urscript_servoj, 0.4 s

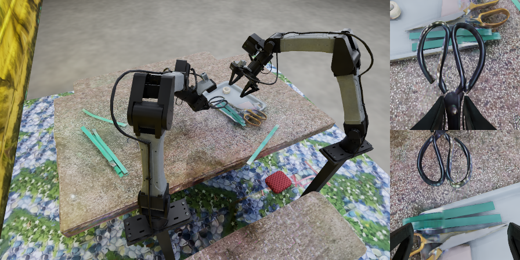R joints 29 123 106 -52 -37 -55, 380 -74 137, -4 67 -74, 100 2 -3, 98. L joints -30 109 79 -31 34 43, 346 90 118, 8 -69 -72, -99 -12 1, 20. Camera -291 385 715, 64 -25 -73, -36 -93 0
servoj([0.5025, 2.1446, 1.8552, -0.9125, -0.6454, -0.9548]) # right
rq_move(1) # right
servoj([-0.5264, 1.8969, 1.3864, -0.5346, 0.5870, 0.7516]) # left
rq_move(202) # left

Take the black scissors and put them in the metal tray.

servoj([0.5922, 2.1810, 1.8505, -0.8375, -0.6794, -0.9422]) # right
rq_move(0) # right
rq_move(245) # left
